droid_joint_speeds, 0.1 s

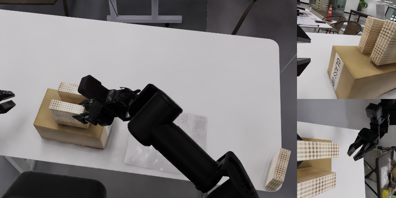R joints -47 -22 54 -105 -23 51 43, 418 118 191, 2 79 -62, 100 -2 0, 23. L joints 5 53 4 -78 -26 -48 -23, 445 364 134, 69 -60 -41, -50 1 -87, 27. Camera -26 -171 1201, 46 9 -88, 19 -98 0

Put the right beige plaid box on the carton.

[0.03, 0.01, 0.03, 0.06, 0.04, -0.09, 0.00, 0.83, 0.00, 0.00, 0.00, 0.00, 0.00, 0.00, 0.00, 0.75]
